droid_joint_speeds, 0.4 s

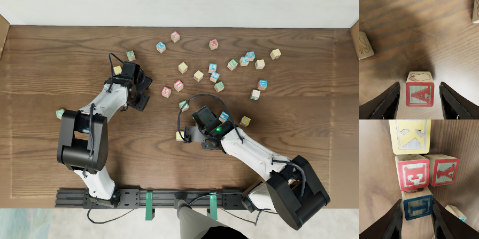R joints 36 87 43 -34 8 -54, 240 -104 37, 26 1 -97, 97 -2 26, 33. L joints -10 110 68 -37 4 16, 377 173 26, 19 -10 -98, -44 -90 0, 49. Camera 29 18 909, 30 -1 -95, 1 -100 1

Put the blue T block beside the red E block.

[0.01, 0.00, 0.00, 0.00, 0.00, 0.01, 0.82, 0.00, -0.02, -0.01, 0.00, 0.01, 0.00, 0.50]
